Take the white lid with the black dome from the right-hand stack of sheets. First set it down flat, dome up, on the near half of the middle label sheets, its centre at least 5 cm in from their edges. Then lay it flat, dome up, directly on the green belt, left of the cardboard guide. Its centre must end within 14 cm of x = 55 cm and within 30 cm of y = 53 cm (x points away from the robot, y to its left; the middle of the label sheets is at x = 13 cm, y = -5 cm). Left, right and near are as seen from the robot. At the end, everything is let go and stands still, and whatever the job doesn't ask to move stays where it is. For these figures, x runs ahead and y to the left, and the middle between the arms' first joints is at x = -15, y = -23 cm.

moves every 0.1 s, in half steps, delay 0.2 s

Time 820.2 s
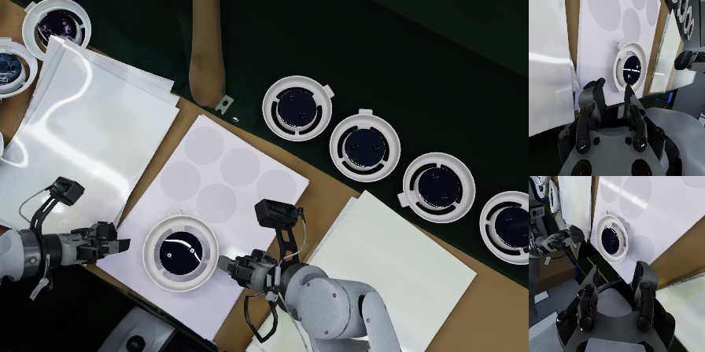C577 R487709260438573530575566496060e549670166 L436721269570569517571436471031e389645187

L549548507
L538532507
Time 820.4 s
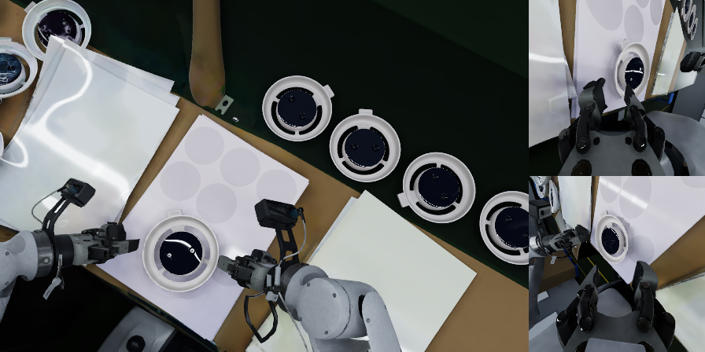C577 R487709260438573530575566496060e549670166 L440726270570569518571436471031e391648188

L525520505
L511510503499500498469
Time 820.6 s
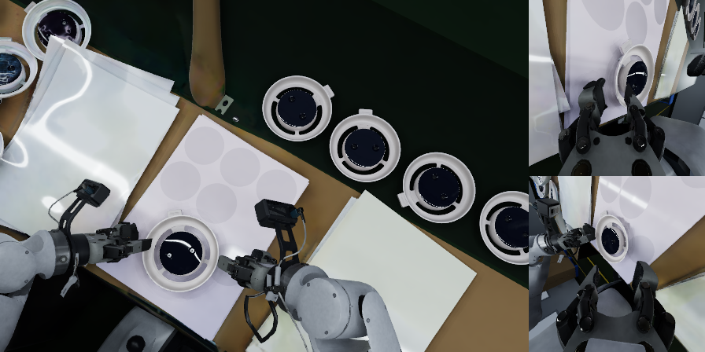C577 R487709260438572530575566496060e549670166 L444730270570569517571435471031e393651190

L505504502499500498469
L500500500500500500482
